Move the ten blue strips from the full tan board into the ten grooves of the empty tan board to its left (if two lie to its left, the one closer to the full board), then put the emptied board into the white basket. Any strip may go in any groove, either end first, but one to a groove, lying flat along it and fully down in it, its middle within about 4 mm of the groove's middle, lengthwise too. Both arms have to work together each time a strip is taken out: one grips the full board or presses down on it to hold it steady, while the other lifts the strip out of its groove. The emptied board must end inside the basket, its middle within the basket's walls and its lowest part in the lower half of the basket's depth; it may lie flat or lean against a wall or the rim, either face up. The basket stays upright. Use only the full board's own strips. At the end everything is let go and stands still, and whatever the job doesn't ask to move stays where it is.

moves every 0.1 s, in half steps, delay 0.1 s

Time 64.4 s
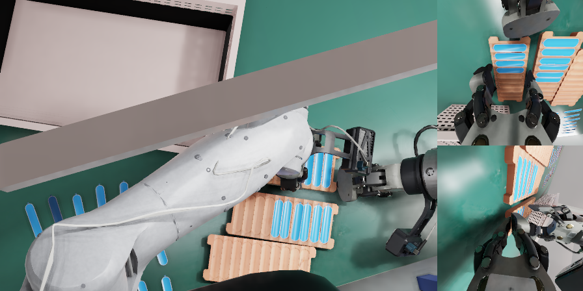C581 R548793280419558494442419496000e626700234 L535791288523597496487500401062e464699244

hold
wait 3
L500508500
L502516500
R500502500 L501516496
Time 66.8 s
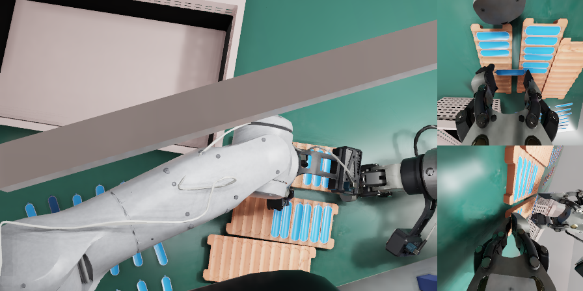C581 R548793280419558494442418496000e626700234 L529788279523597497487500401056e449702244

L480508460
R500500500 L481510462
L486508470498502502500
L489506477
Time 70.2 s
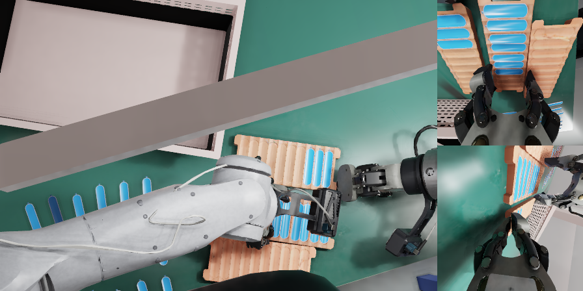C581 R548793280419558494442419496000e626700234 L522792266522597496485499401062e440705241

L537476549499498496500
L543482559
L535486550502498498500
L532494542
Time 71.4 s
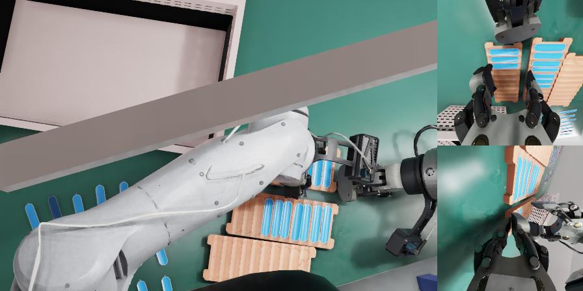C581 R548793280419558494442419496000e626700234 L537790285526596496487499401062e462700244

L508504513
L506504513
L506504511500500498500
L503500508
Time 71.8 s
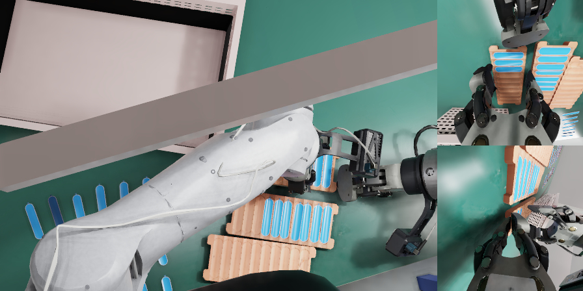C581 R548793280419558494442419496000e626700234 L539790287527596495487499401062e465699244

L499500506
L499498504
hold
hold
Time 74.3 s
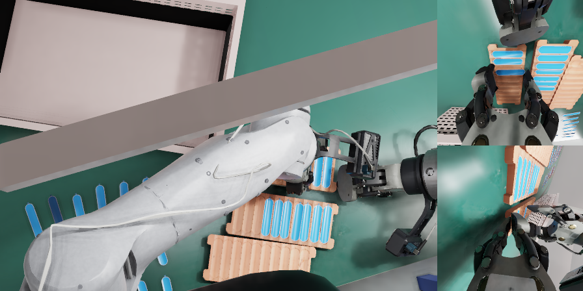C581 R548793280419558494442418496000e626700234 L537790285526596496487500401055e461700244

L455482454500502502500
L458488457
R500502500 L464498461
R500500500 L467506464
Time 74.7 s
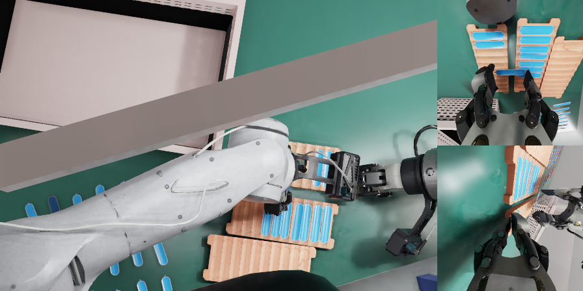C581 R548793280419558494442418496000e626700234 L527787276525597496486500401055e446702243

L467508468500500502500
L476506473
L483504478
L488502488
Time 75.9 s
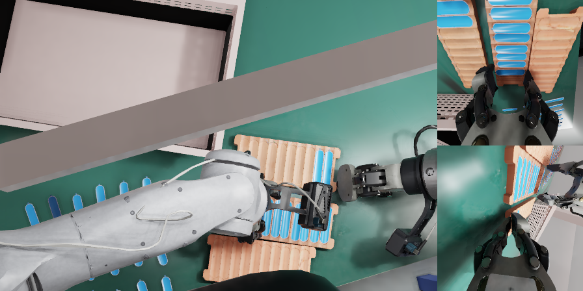C581 R548793280419558494442419496000e626700234 L518791268522597496486499401055e436704240

hold
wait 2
L498508498500502500500
L498516498500504500500
L498516498
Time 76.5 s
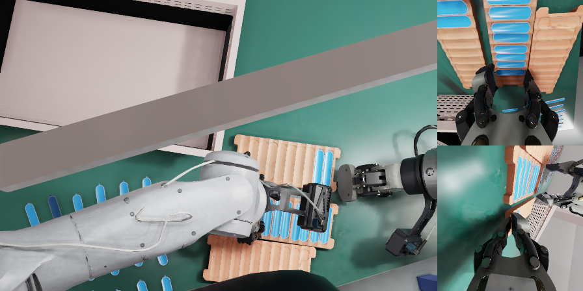C581 R548793280419558494442419496000e626700234 L518792268522597496485499401055e435705240

L500508498
L502504498500500500514
hold
L500500500500500500496
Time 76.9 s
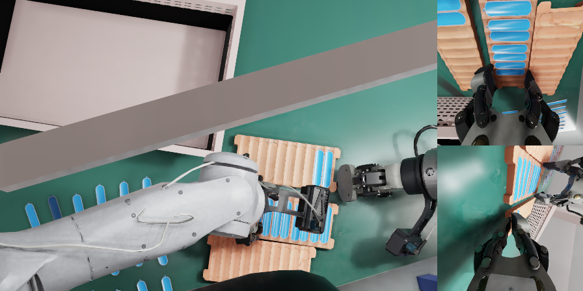C581 R548793280419558494442419496000e626700234 L518793267522597496484499401063e436705240

L502500502500500500489
L502500502
L500500500500500500506
L500490500500502500506
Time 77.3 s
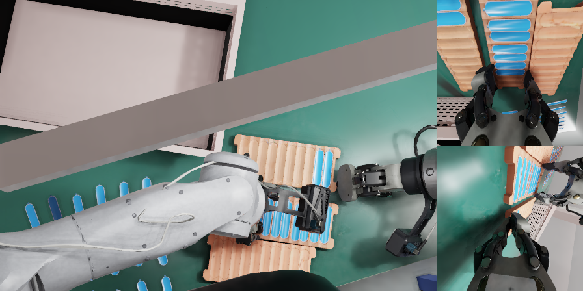C581 R548793280419558494442419496000e626700234 L518794267522597496485499401059e436705240

L500482500
L516476516500498498500
L532474530499496496500
L548478542501498494500
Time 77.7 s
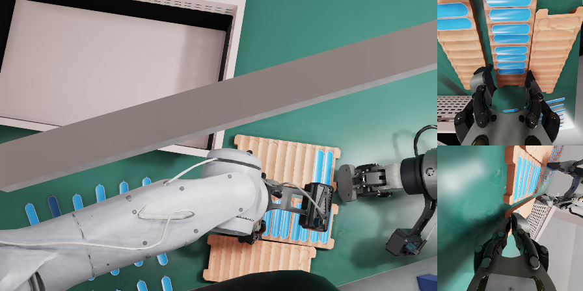C581 R548793280419558494442419496000e626700234 L521790269523597495485499401062e439704241

L555484547
L553486547499498496500
L553494545
L544504540500498498500
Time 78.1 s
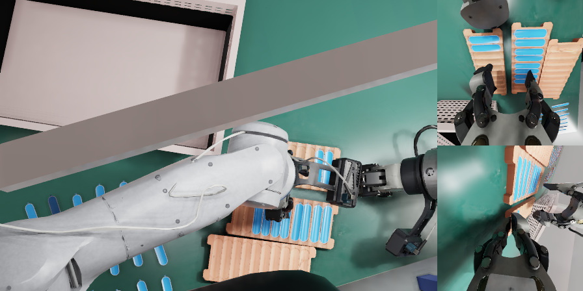C581 R548793280419558494442419496000e626700234 L531787277526596495485499401062e448702244

L537506531
L528504526502498498500
L521502523
L512502514
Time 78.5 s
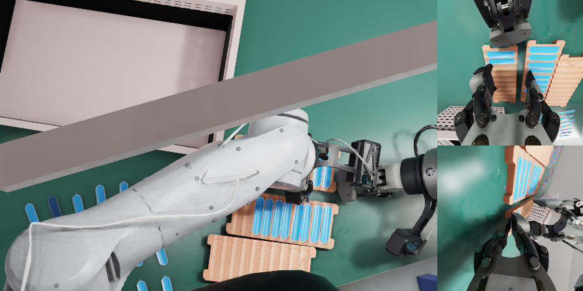C581 R548793280419558494442419496000e626700234 L538789283528596496486500401062e459700244

L510504511500500498500
L510506511
L510506511
L511504509500498498500
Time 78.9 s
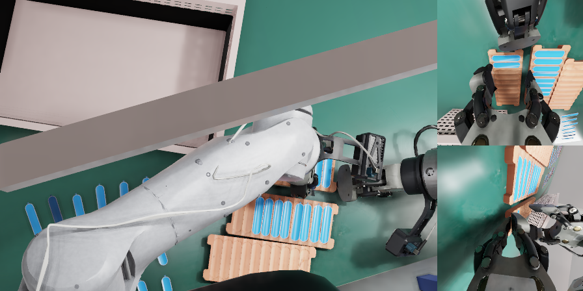C581 R548793280419558494442419496000e626700234 L541789286529596496486500401062e464700244

L509504509
L507506509
L509504505
L504502501
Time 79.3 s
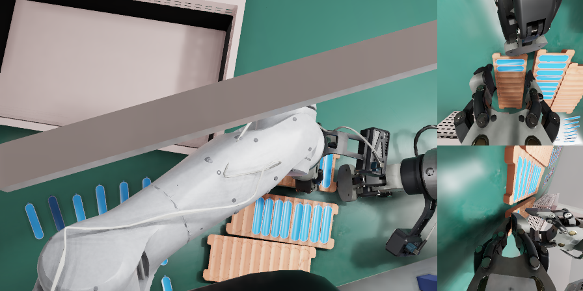C581 R548793280419558494442419496000e626700234 L542790287530595496487500401062e467699243

hold
hold
hold
L502510498
L504518497
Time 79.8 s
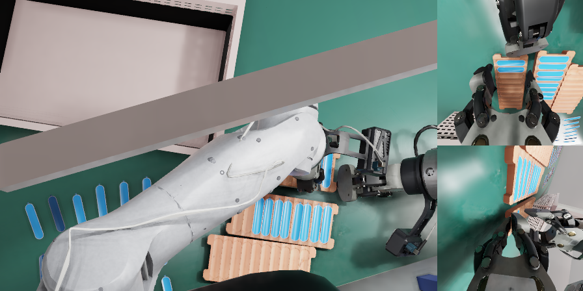C581 R548793280419558494442419496000e626700234 L543791287530595496487500401062e469699243

R500502500 L503516495
R500504500 L500512498
L500508500
L500508500
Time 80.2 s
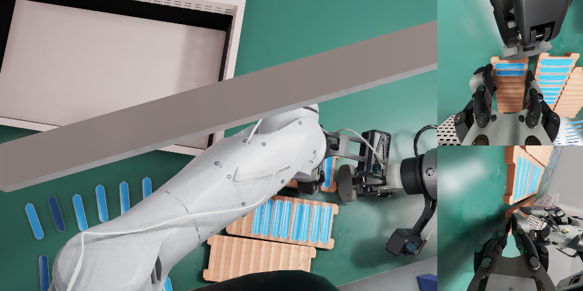C581 R548793280419558494442418496000e626700234 L543793287530595496487500401062e471699242

L500506500500500500488
L500504500500498498489
L498502498498500500493
L498502498500500500495
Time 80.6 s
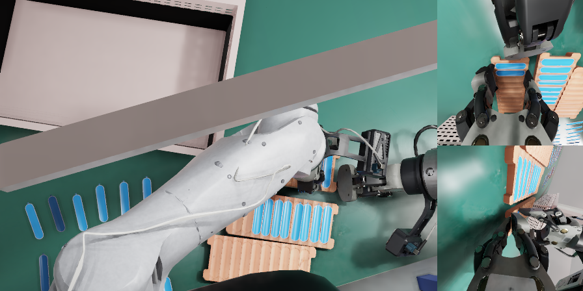C581 R548793280419558494442418496000e626700234 L543793287530595496487500401056e471699242

L498502498500500500495
L498502498500500500495e506498499
L496490499498500500505
L494478499e475496512
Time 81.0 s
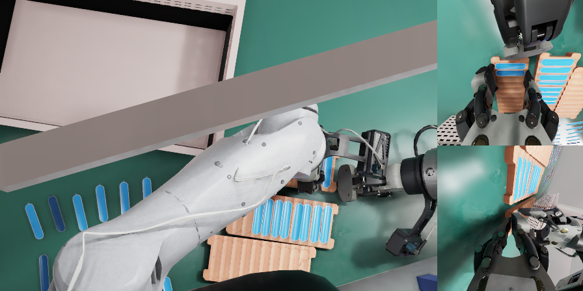C581 R548793280419558494442418496000e626700234 L543793287530595495486500401056e469699242

L477472491500500502500
L458474478503500504500
L445480467501500504500
L442484464501500504500
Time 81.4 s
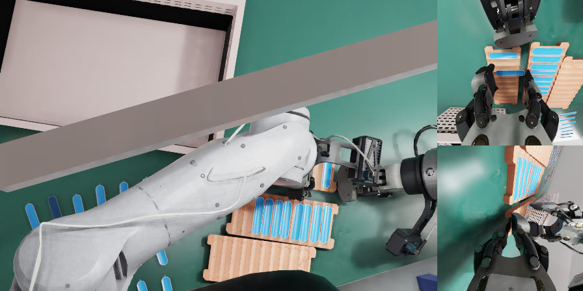C581 R548793280419558494442418496000e626700234 L537789283528596496487499401056e458700244

L440488462
L462492475
R500502500 L464502477500502502500
R500500500 L460506471
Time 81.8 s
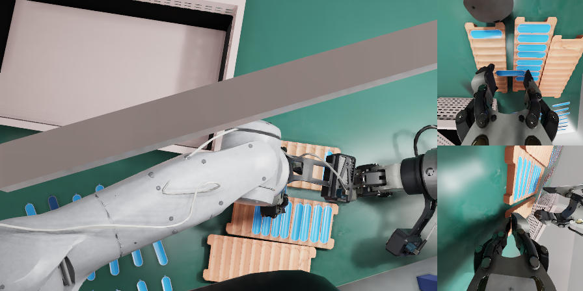C581 R548793280419558494442418496000e626700234 L527787276526596496486500401056e443702244

L456508472501500504500
L465506479
L475504481
L480504489e484510488
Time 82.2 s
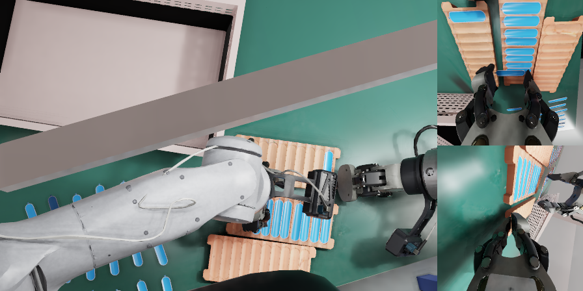C581 R548793280419558494442419496000e626700234 L520788272525597496486500401056e437702242

L485504492498500502500e488510490
L489504491
L489504491
L487506492500500502500
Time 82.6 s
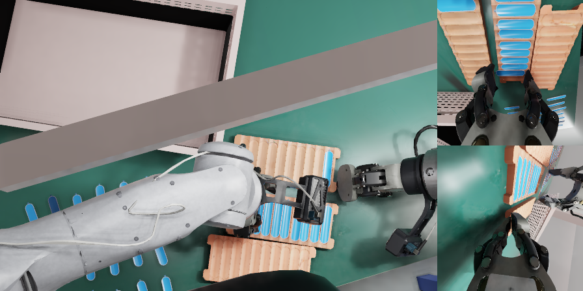C581 R548793280419558494442419496000e626700234 L517789269524597496486499401056e434704240

L487506494
L487506494
L489504493500500502500
L493502495
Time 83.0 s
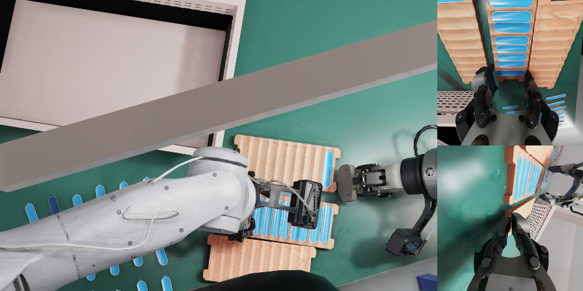C581 R548793280419558494442419496000e626700234 L514790268522597496485499401056e432704240

hold
hold
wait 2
L500510500
L502520500
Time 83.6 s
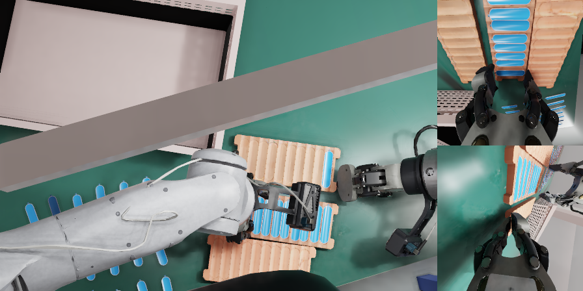C581 R548793280419558494442419496000e626700234 L514791268522597496485499401056e432704239

L502518500
L502510498
L502504500500502500514
hold
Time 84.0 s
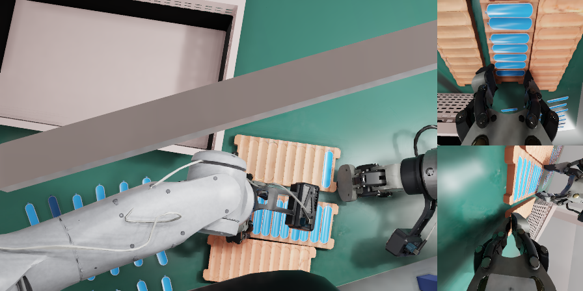C581 R548793280419558494442419496000e626700234 L514794268522597496485499401059e433705239

L502500500502500500496
L502500502502500500489
hold
L500500500500500500506
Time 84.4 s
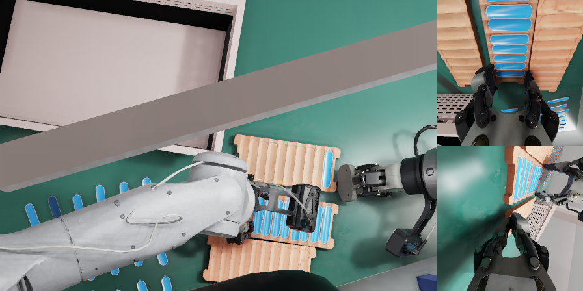C581 R548793280419558494442419496000e626700234 L514794268522597496485500401057e433705239

L500490500500500500506
L500482500
L518476514499498496500
L534478524499498494500
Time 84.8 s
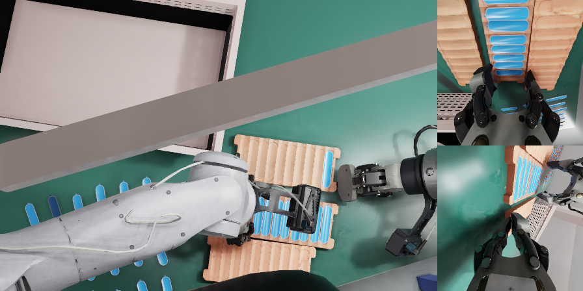C581 R548793280419558494442419496000e626700234 L515791268522597495485499401062e434704240

L551478533501500494500
L560480538501500494500
L553484533501498494500
L551492533499498494500
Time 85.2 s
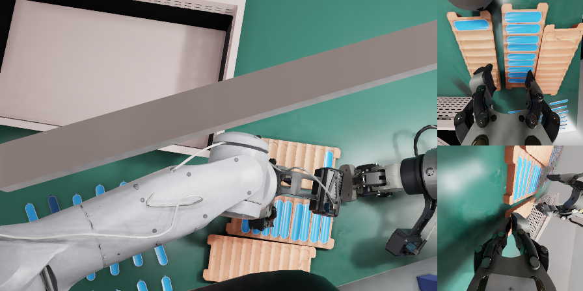C581 R548793280419558494442419496000e626700234 L526788274527596496486500401062e443703242

L558498536499498494500
L553496533
L544500528499500496500
L540506527
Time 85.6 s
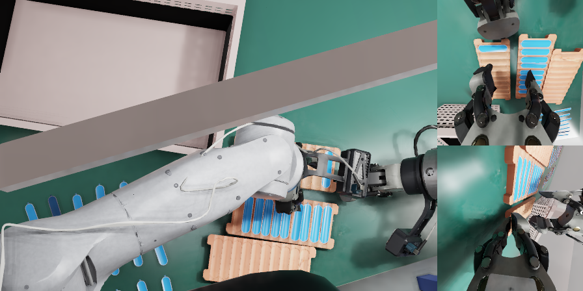C581 R548793280419558494442419496000e626700234 L536788280530595494486499401062e454702244

L534506526502498498500
L529504520
L520504515500500498500
L514502510
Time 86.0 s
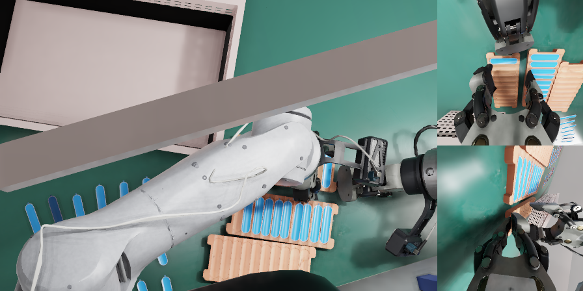C581 R548793280419558494442419496000e626700234 L543789284532594494486499401062e462701243

L509502509
L511504509502500498500
L513504508
L509506509500498498500
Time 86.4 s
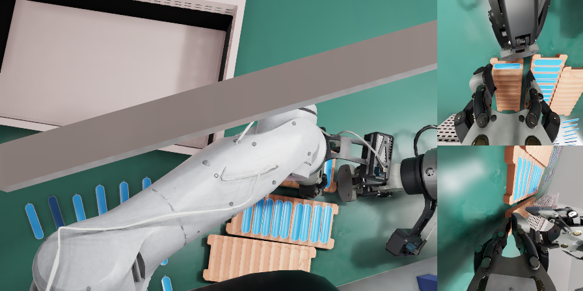C581 R548793280419558494442419496000e626700234 L545790286533594495486500401062e467700243

L513504506
L509504507500500498500
L506502503
hold
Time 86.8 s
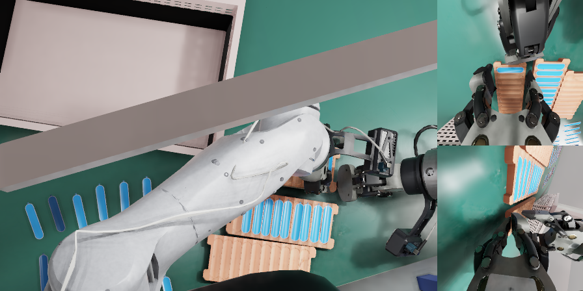C581 R548793280419558494442419496000e626700234 L546790286535594495487499401062e470699242

hold
hold
L504508497
L506516497
R500502500 L503516495
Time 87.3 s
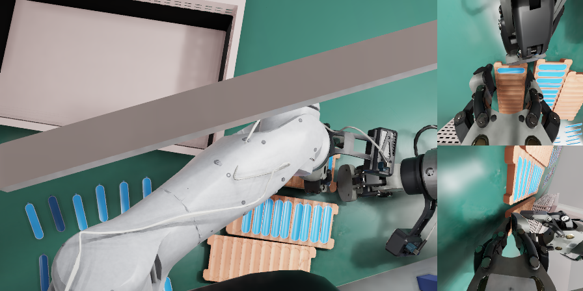C581 R548793280419558494442419496000e626700234 L547791287535593495487500401062e471699242

R500504500 L500510498
L500508500
L500508500
L500506498500500500488
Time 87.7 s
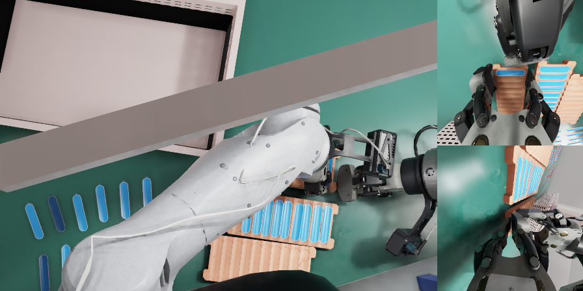C581 R548793280419558494442418496000e626700234 L547793286535594495486500401062e473699241

L500504498500498498488
L499504496498500500493
L499506494498500500495
L499506494498500500495
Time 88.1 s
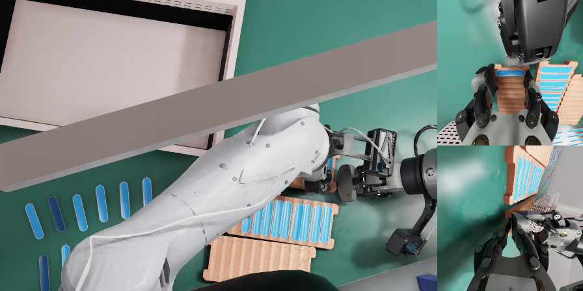C581 R548793280419558494442418496000e626700234 L547793287535593496487500401055e473699241

L499506494
L497492494498500500506
L495480495
L481476491500500502500
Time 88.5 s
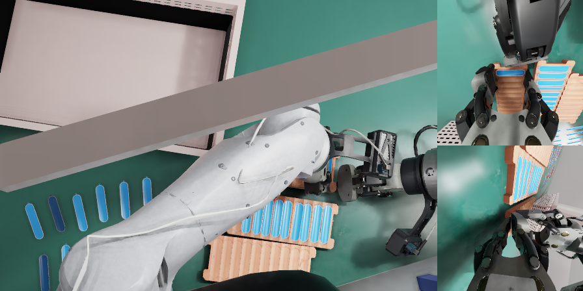C581 R548793280419558494442418496000e626700234 L547792286535594494486499401055e469700241

L464478485503500506500
L448482475501500506500
L441482470501500506500e413504510
L448488473e428498508
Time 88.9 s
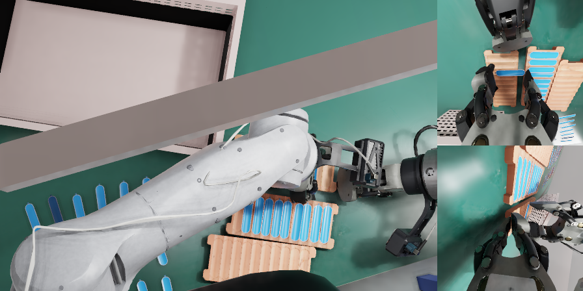C581 R548793280419558494442418496000e626700234 L539789282531595495487499401055e458702243

R500502500 L444494474501502506500
R500500500 L437498470501502506500
L446498473501502506500
L450504475
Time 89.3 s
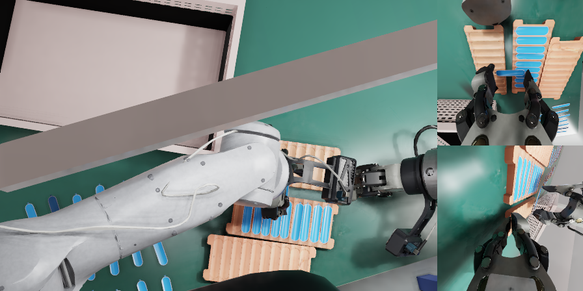C581 R548793280419558494442418496000e626700234 L527788276527596496486499401055e444702243

L458506478501500504500
L459510482
L471506484e473512484
L476506487500500502500e478512485
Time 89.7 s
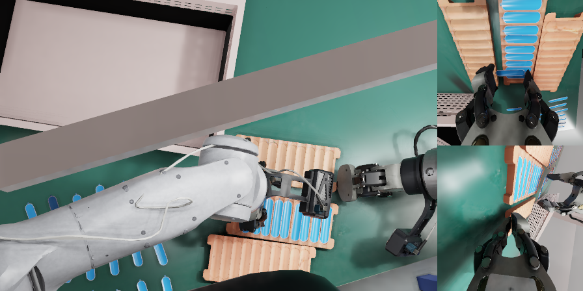C581 R548793280419558494442419496000e626700234 L518789272524597496486500401055e436703241

L486502490
L489502493500500502500
L487504496
L487506494501500504500
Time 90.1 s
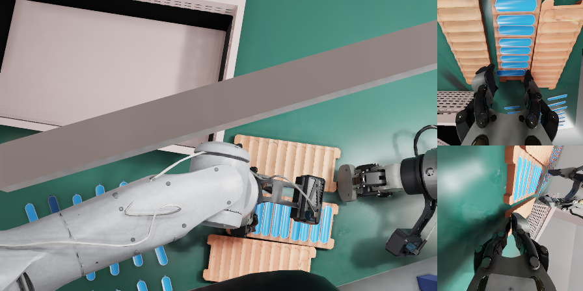C581 R548793280419558494442419496000e626700234 L515790270523597496486499401055e433704240

L487506494
L487504494501500504500
L485504494
L491502495
